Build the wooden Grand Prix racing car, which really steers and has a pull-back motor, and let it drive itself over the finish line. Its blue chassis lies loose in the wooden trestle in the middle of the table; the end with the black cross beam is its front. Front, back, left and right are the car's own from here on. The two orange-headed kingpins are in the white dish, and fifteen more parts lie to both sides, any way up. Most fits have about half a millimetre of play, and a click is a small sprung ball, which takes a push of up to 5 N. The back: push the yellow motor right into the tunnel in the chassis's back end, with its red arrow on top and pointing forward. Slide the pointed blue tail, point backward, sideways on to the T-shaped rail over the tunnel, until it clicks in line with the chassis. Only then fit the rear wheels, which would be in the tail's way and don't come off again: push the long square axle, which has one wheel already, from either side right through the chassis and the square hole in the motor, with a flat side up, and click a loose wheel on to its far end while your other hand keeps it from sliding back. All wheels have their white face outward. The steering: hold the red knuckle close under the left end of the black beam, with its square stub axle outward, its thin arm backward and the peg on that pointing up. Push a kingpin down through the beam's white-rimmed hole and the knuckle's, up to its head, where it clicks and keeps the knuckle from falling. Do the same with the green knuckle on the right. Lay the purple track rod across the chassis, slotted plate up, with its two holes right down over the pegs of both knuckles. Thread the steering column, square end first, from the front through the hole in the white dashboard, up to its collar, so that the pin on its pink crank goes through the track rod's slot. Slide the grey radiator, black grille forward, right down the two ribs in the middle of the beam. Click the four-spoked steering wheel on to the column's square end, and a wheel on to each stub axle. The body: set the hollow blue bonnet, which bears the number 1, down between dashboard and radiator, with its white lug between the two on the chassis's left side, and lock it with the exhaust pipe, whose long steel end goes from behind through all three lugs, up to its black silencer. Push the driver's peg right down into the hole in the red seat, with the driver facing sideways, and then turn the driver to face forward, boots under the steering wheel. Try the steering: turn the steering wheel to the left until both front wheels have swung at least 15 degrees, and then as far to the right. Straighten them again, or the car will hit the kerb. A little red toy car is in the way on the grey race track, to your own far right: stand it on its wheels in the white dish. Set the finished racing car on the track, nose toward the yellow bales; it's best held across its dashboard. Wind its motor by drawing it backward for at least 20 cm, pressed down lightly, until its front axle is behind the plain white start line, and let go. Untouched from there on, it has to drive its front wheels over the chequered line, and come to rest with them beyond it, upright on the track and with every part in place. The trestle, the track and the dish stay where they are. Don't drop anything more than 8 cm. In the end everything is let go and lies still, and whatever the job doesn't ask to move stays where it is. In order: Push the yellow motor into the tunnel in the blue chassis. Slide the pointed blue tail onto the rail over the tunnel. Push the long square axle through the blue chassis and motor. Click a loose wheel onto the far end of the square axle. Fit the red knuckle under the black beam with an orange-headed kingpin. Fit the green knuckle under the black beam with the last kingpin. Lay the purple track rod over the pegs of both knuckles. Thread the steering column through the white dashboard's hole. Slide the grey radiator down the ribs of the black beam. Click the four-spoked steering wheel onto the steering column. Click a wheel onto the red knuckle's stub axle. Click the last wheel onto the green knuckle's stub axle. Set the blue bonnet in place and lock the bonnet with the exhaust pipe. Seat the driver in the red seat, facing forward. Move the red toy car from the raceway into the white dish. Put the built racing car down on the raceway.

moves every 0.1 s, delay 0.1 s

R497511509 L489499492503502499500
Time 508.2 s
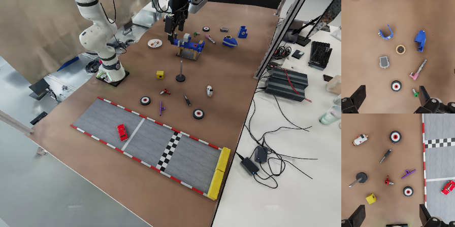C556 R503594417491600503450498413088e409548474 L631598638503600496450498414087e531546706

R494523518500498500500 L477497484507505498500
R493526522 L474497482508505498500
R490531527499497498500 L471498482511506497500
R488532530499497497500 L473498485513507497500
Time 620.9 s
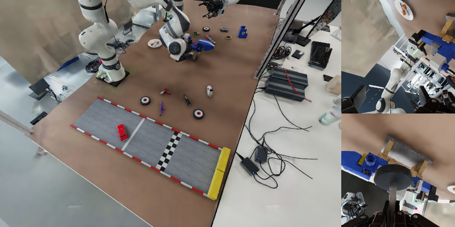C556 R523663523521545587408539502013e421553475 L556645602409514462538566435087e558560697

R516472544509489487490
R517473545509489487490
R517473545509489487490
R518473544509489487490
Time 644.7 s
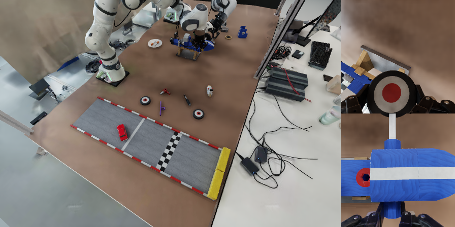C556 R553691537511597523591500458029e447571489 L572692579439562451579549463076e561569682

L492499485
L492499485
L492499485
L492499485
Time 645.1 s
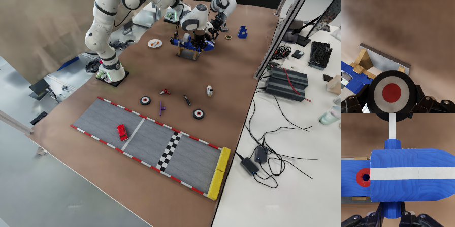C556 R553691537511597523591500458029e447571489 L571692576439562451579549463076e561570681

L493499485
L493499485
L492499485498500502490
L493499486
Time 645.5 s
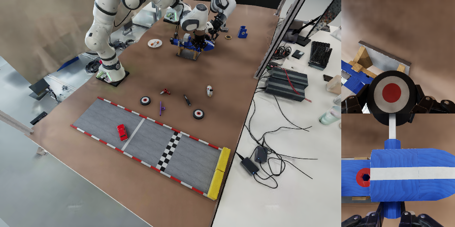C556 R553691537511597523591500458029e447571489 L570692574439562451579549463076e561570680

L492499485
L492499485
L492498485
L492498485
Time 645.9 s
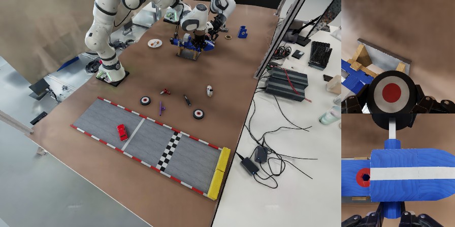C556 R553691537511597523591500458029e447571489 L569692572438562451579549463076e561571679

L492498484
L492498485
L492498485
L492498485
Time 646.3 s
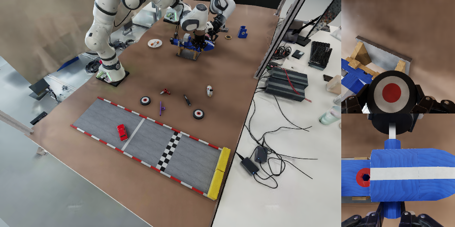C556 R553691537511597523591500458029e447571489 L568692569438562451579549463076e561572678

L492498485
R500500503 L492498485
R501499504 L492498484
R501499504 L492498485
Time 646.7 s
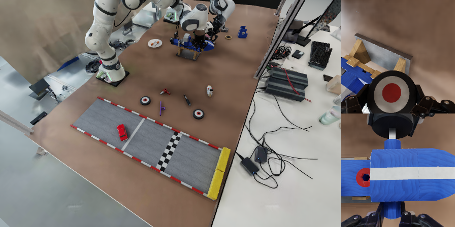C556 R553691537511597523591500458029e447571489 L566692567438562451579549463076e561572677

R501499505 L492498484
R502499507501500500490 L492498484
R502498507 L492498485
R502498507 L492498485
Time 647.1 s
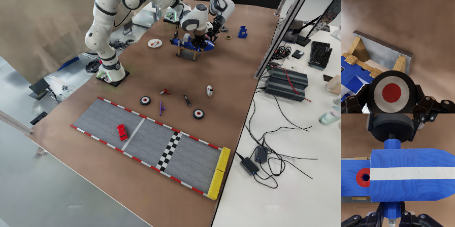C556 R553691537511597522591500458029e447571489 L565692565438562451579549463076e561573676

R502498507 L492498485
R502498507 L492498485
R502498507 L491497485
R502498507 L491496485498500503490
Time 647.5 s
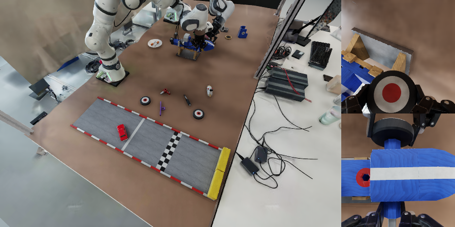C556 R553691537511597522591499458029e447571489 L564692562439562451579549463076e561574675

R502499507 L492496487498500503490
R502498507 L492496488498500503490
R502498507 L492496488498500503490
R502498507 L492496488498500503490
R502499507 L492496488498500503490
R502498507 L492496488498500503490
R502498507 L492496488498500503490
R502498507 L492496488498500503490
R502498507 L492496488498500503490
R500499503 L495498494499500501490
R498499500500500500490 L499499500500500500490
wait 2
R498499500500500500517 L498499500500500500514
R498499500500500500517 L498499500500500500511
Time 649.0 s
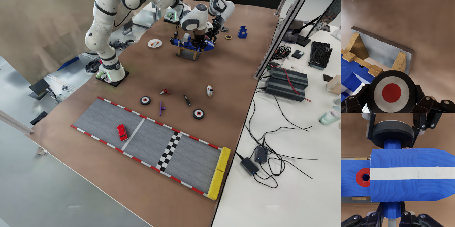C556 R553691537511597522591500458029e447571489 L564692562439562451579549463076e561574675

R498499500500500500517 L498499500500500500511
R498500499500500500511 L499499501500500500506
R499500496 L501500502
R499500495 L502501503
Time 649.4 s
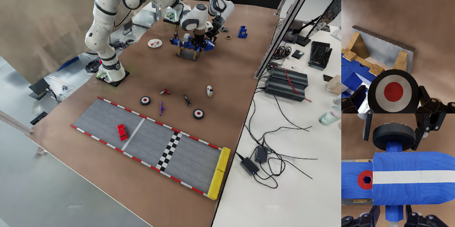C556 R553691538511597523591499458046e447571490 L563691561438561451579549463087e561574675

R499500495 L502501503
R499500495 L501502503
R498500496 L500502502
R498500497 L499501502
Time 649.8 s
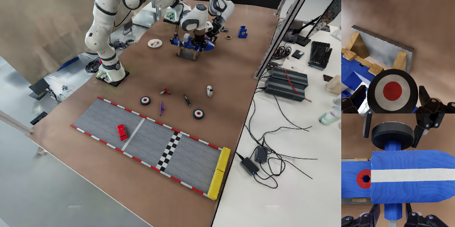C556 R553691537511597522591499458046e447571489 L564691562438561450579549463087e561574675

R498500499
R497500500
R498499501
R498499501
R497482497 L511489509
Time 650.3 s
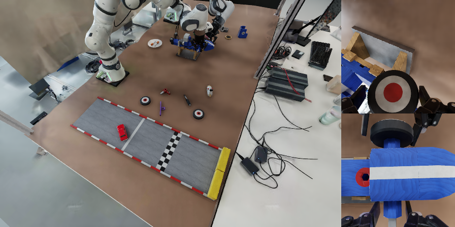C556 R553691537511597522591500457046e446570489 L564692562438562451579549463087e561573676

R495465493 L522478517
R492452478500501501540 L525467521502498505500
R487446464500504502540 L522458523505497511500
R484458454500508504540 L513463519506496515460
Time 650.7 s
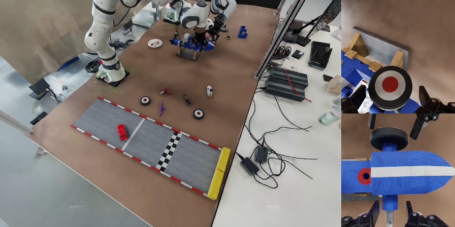C556 R554681532513597522590498456057e443567488 L570686566438561450579551466087e562572679

R483472451500511505531 L506471514507495516460
R483485452500512505522 L501478508506495517460
R486494467500510505513 L499484503504497513460
R487498468500511505505 L500484501503496514460
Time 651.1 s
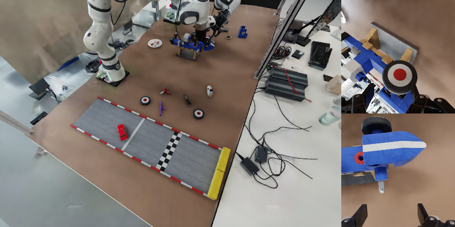C556 R552674517514597519585498447089e436561484 L572680570434556450573564474054e562570682

R488498467500513505500 L502482499503495515460
R488498460501516506500 L503479499503493517460
R490497469501513505500 L504482498501494514465
R490497466501513505500 L504482498501494515475
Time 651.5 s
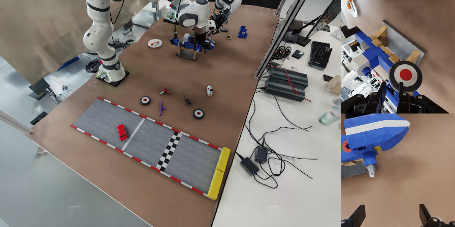C556 R551675506514598517578500437088e434560482 L572677572431551449567572482015e563570684

R490498465501514505500 L504481499501493516485
R490498460501516505500 L504480500501492517495
R491498470501513505500 L504483500500493514500
R491499468501513505500 L503485502500493514500
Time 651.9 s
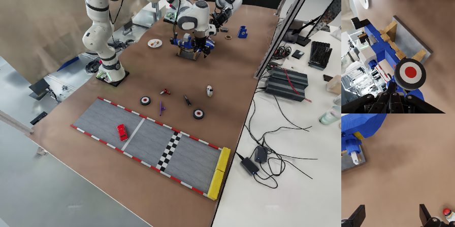C556 R550675494514598514569501428088e433559480 L574674573429545446559580489000e564570685

R491500467501514505500 L502486505500492516500
R490501461501516505500 L501485507501491517500
R491500470501513505500 L501486506500493514500
R491500469501513505500 L501489507500492514500
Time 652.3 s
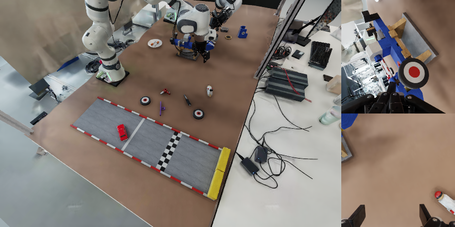C556 R548676482513598512560502420088e433559478 L574672575428538442550586495000e565570687

R492501467501514505500 L501491508499491515500
R492502462501516505500 L501493509499490516500
R493501470501513504500 L500493508499492513500
R494502468501513504500 L501496506499491513500
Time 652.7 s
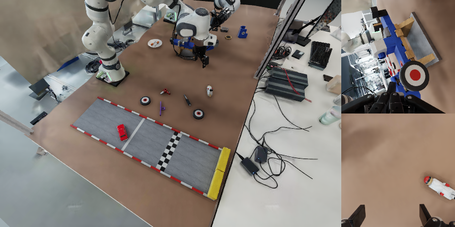C556 R547677471513599510549502413088e432559476 L574673578429532437541591500000e566570689

R494504467501514505500 L500499504498490514500
R494506462501516505500 L500501503498488515500
R496505470501512505500 L500500502497491513500
R498507468501513505500 L501503500497490513500
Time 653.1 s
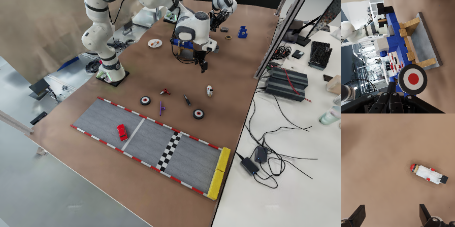C556 R545678460512599507537502407088e432559474 L574675581432526431531595505000e568570691

R500509466501514505500 L502505498496489513500
R501510460501516505500 L502508496495487514500
R503508468501512505500 L502505496495489511500
R504509466501512505500 L503507495494488510500
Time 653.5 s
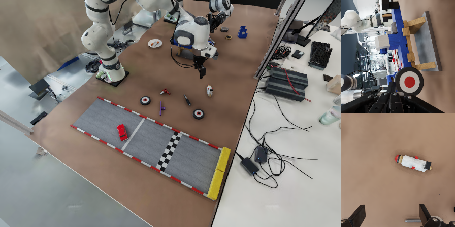C556 R543680449511599506524503403088e433560472 L573679581437519425519598508000e570572691

R504510464500514505500 L503508493493487510500
R504512458500516505500 L503510492492485510500
R504510467500512505500 L503508492493488508500
R504511464500512505500 L504510491492488507500
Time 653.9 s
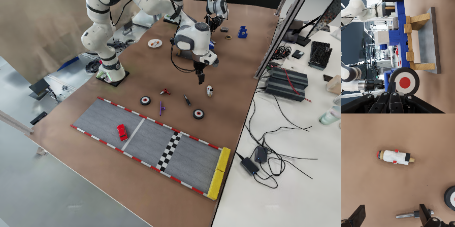C556 R542682438510599504512503401088e435562469 L572683581443512418510599508000e573575692

R504512462500513505500 L505511489492487507500
R503513457500515505500 L505514487491485507500
R504512466500512505500 L505510489492487506500
R504513464500513505500 L504508486493490504500
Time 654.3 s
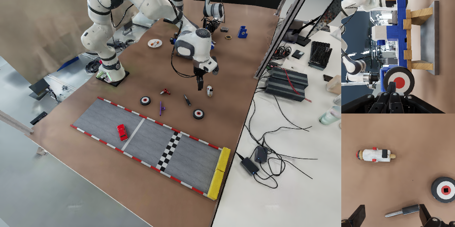C556 R541685427508600502499503400088e437565466 L571687580451505413503600504000e576579691

R504515462500514505500 L504504483494492502500
R504516457500516506500 L503501479495493501500
R504514466500512505500 L505500481495494500500
R504516465500512505500 L507500484496495500500
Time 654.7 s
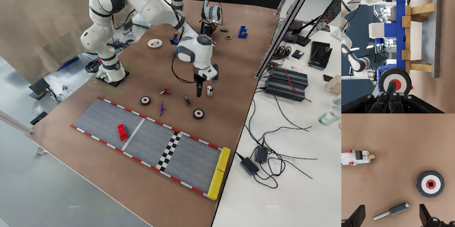C556 R540688416506600501486502401088e440569463 L569688577454502411500600502000e578582691

R504518464500513505500 L509501487497496499500
R504520459500515505500 L511502489497496499500
R505517467501512505500 L511501489497496499500
R505520470501510504500 L511501489497496499500
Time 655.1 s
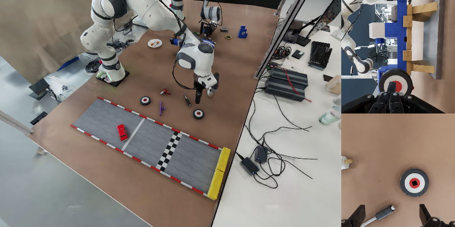C556 R540692405504600499474500403088e443573459 L569688577455501411500600501000e578583690

R506521474501508504500 L509502490498497499500
R506522477501507504500 L505502493
R506521480501507503500 L502501496
R506519483501506503500
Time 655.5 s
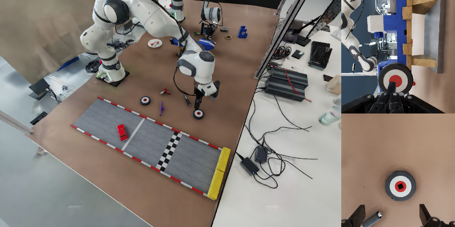C556 R539697398502600498468499405088e446578456 L571689574457499410501600499000e579584690

R506517489502505503500
R507516493502503502500 L501500502
R507515497502502502500 L501500502
R507514499502502502500 L500499502
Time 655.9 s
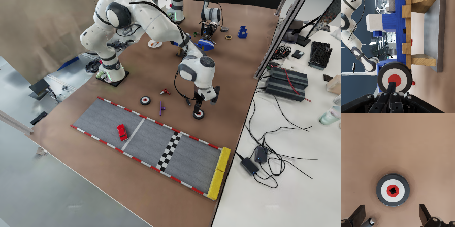C556 R539701395501600498466499406088e447582454 L571689574458500409501600499000e579584689

R507514499502502502500 L499498501
R507514499502502501500 L499498501
R506512499 L499498501
R506509500 L499498501
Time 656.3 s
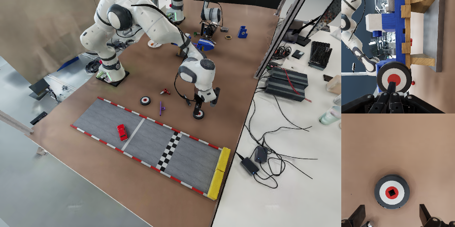C556 R539703395500600499466499406088e448583454 L571689574458500409501600499000e579584689

R507507500 L499498501
R508505500 L499498501
R508505500 L500498501
R508505500 L500498501
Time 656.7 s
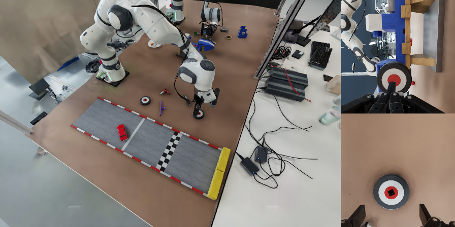C556 R539704395501600499465499406088e449584453 L571689574457500409501600499000e579584689

R507505500 L500498501
R504504500 L499498501
R502502501 L499498501
L499499501
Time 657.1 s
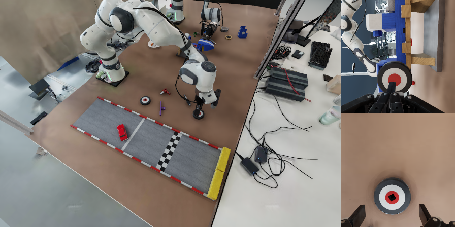C556 R541705394501600500464500407088e450586453 L571689574457500409501600499000e579584689

R499498501 L499499502
R499498501 L499500502
R498499501 L499500502
R498499501 L498500501
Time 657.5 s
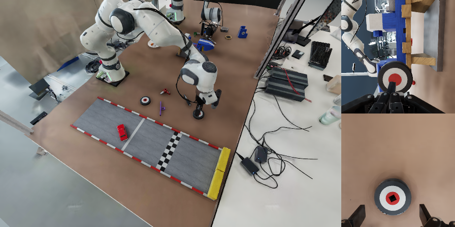C556 R541705394500600500464500407088e450587453 L571689574457500409501600499000e579584689

R498499501 L498500501
R498499501
R498499501
R498499501
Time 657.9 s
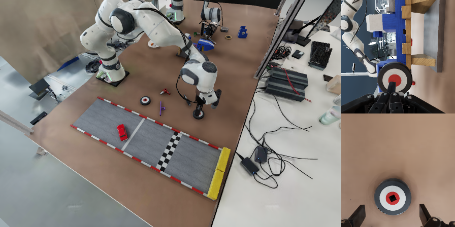C556 R541705395500600500464500407088e450587453 L571689574457500410501600499000e578584689

R498499501
R498499501
R498499501
R498499501
R498499501
R498499501
R498499501
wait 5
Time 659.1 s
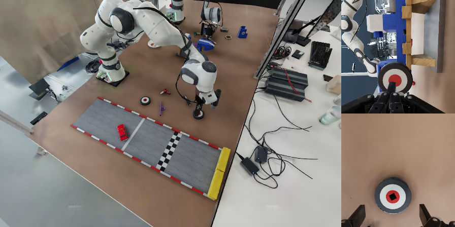C556 R541705395500600500464500407088e450586453 L571689574457500410501600499000e578584689

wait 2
R503510499499503500500 L498500495
R504517499499506500500 L496500491
R505517499499506500500 L496500491
R506522498499504499500 L496500488
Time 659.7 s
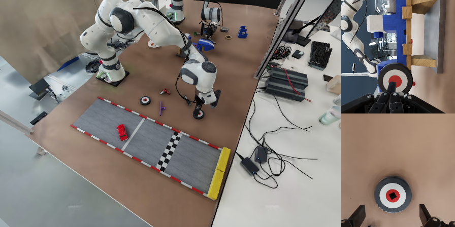C556 R540706395499600501461500408088e450587453 L570689574457500410501600499000e578584689

R508523498499503499500 L498501487
R509523497498502498500 L500502486
R510520496498502498500 L502502486
R510518496498501498500 L503503485
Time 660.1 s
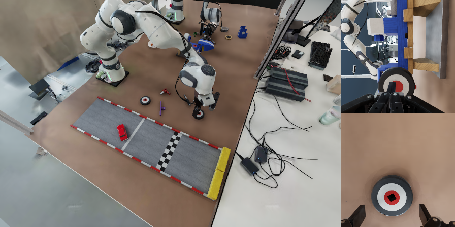C556 R539711395499600501459500409088e451588452 L568688572455499411501600499000e578584688

R510516497 L503504484501497500500
R511515497 L502504482502497500500
R511514497 L502505483502497500500
R511514496 L503506484502498500500
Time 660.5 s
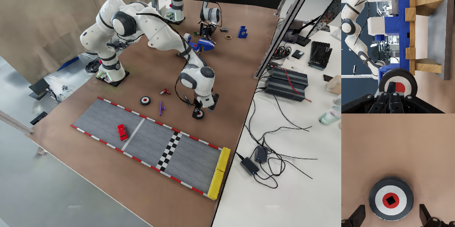C556 R539713396499600501459500409088e451590452 L567687570456499410500600498000e577584687

R511514496 L504507485
R511512496 L505507486502497500500
R511510496 L506508488502497500500
R512509496 L506508489502497500500
